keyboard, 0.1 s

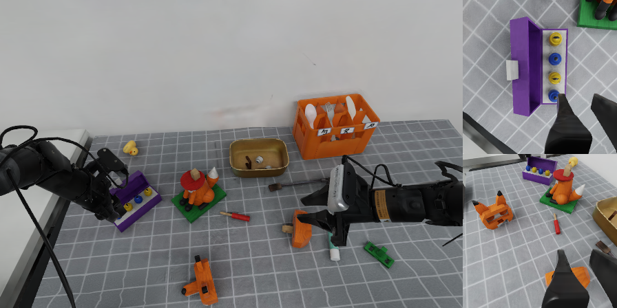R 133 477 260, -78 58 25, 30 0 95, 30. L -282 521 301, 18 97 17, 72 -1 -70, 32. Camera 616, -3 75 66, 100 3 0

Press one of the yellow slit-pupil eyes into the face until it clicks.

L> a3 f3 w4
